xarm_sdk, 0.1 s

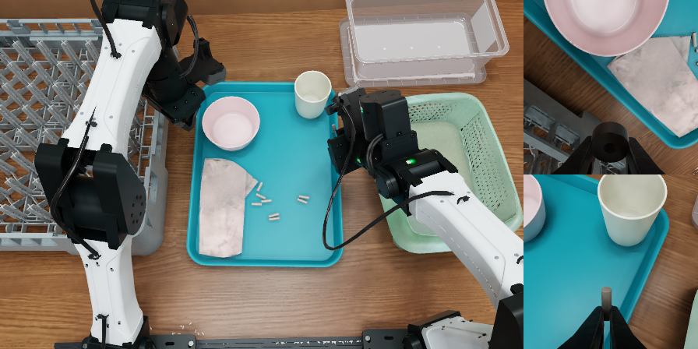R 365 -118 135, 61 28 -74, 41 -91 -1, 4. L 391 157 158, -13 -11 -99, -70 -70 17, 21. Camera 9 19 868, 36 1 -93, -2 -100 -1
right.set_servo_cartesian([364.6, -117.9, 135.1, -179.0, -42.2, 23.4])
right.set_gripper_position(41)
left.set_servo_cartesian([391.5, 157.5, 158.3, 170.5, 0.9, -45.0])
left.set_gripper_position(192)

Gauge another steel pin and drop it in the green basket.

right.set_servo_cartesian([368.1, -191.3, 145.2, -184.1, -35.0, 22.1])
right.set_gripper_position(0)
left.set_gripper_position(0)
